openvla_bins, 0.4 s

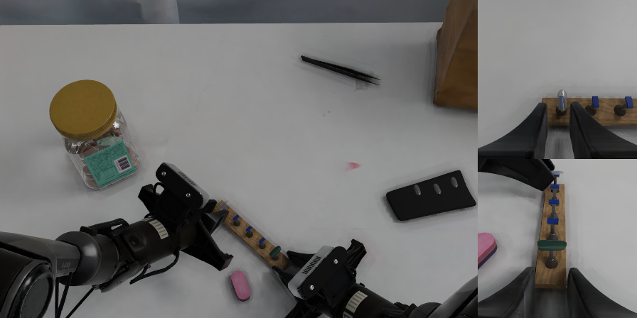R 69 153 903, -61 -28 74, 69 -64 33, 24. L -36 79 929, 55 -18 81, 72 59 -36, 17. Camera 881, -5 -48 -87

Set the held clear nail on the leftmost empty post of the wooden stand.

128 128 128 128 128 128 51 122 130 118 128 128 128 42
